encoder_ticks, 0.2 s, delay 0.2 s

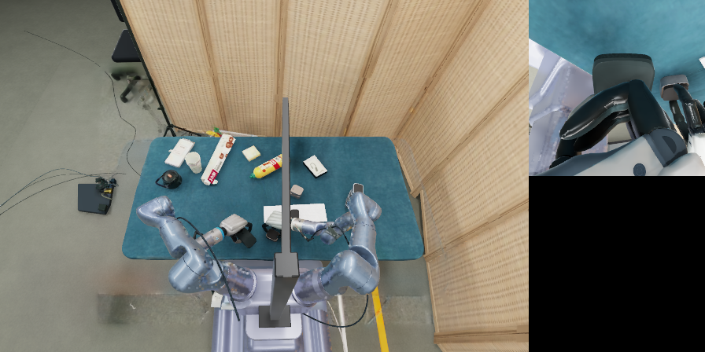R joints 61 -95 -6 -83 -79 42 -6, 274 2 30, -52 25 -82, 43 90 0, 50, tips -24 94 114, -40 136 132, -35 80 77, -48 80 63, -63 77 56. L joints -52 -84 27 -107 69 74 15, 239 133 80, -37 -45 -81, 77 -63 0, 46, tips 13 96 110, 33 137 133, 34 76 83, 44 79 65, 61 78 58. Camera -173 17 1266, 52 3 -85, 4 -100 -1
2739,968,1978,1100,1149,2527,1981,50,-24,94,114,-40,136,132,-35,80,77,-48,80,63,-63,77,56,1453,1091,2357,829,2835,2889,2219,46,13,96,110,33,137,133,34,76,83,44,79,65,61,78,58

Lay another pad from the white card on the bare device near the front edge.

2740,968,1978,1097,1154,2526,1977,36,-24,94,114,-40,136,132,-35,80,77,-48,80,63,-63,77,56,1453,1091,2357,829,2835,2889,2219,29,14,96,111,33,137,133,34,76,83,44,79,65,61,78,58
